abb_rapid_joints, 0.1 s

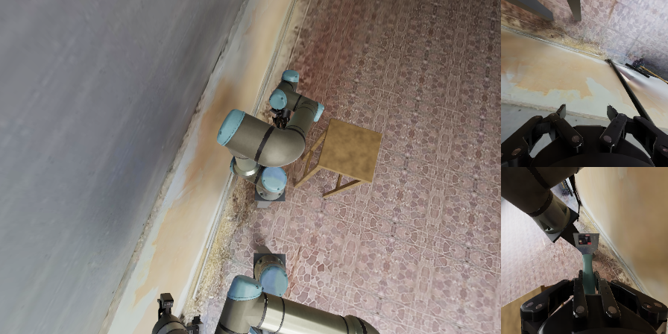R joints -27 -92 129 -103 -100 23, -44 -501 143, 5 44 -90, 69 -66 -29, 26. L joints 72 -127 112 -103 -81 -14, 372 276 497, 50 1 -87, 1 100 2, 87. Camera 100 1 1302, 1 -25 -97, -100 -3 0
T_ROB_R: MoveAbsJ [-26.7,-91.6,128.9,-103.2,-99.6,23.4], vmax, fine, tool0;
T_ROB_R: g_MoveTo 26.5;
T_ROB_L: MoveAbsJ [72.2,-127.3,111.6,-103.3,-81.1,-14.1], vmax, fine, tool0;
T_ROB_L: g_MoveTo 86.9;

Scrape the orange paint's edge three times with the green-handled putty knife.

T_ROB_R: MoveAbsJ [-15.3,-97.7,132.3,-101.5,-98.9,37.8], vmax, fine, tool0;
T_ROB_R: g_MoveTo 0.4;
T_ROB_L: g_MoveTo 87.6;
